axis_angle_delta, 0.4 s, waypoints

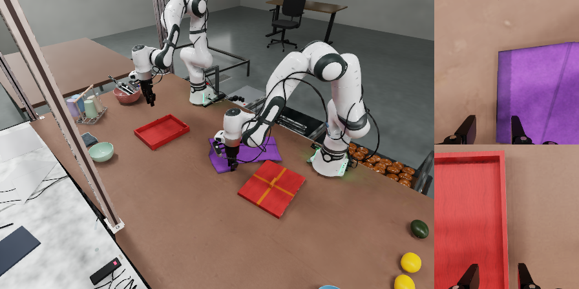R 426 -499 180, 0 0 -100, -4 -100 0, 41. L 376 163 37, 0 0 -100, -47 -88 0, 37. Camera 1082 759 972, -54 -54 -64, -71 71 0

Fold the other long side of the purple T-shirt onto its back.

right position: 0.0 0.0 0.0; rotation: 0.29 0.88 0.38 0.1; gripper: 4.0
left position: 0.4 -0.5 -1.4; rotation: -0.16 -0.98 -0.13 0.6; gripper: 3.6
